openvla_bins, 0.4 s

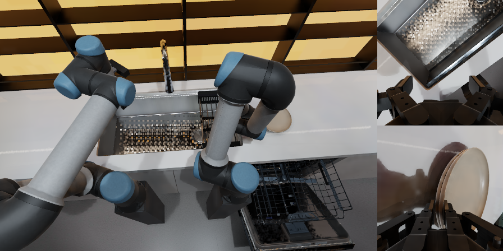R 390 -42 1160, 71 28 65, 70 -38 -61, 12. L -307 -100 870, -2 49 87, 81 52 -28, 85. Camera 1027, 0 -48 -87

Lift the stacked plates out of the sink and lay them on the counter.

127 128 128 128 128 128 72 128 128 128 128 128 128 255
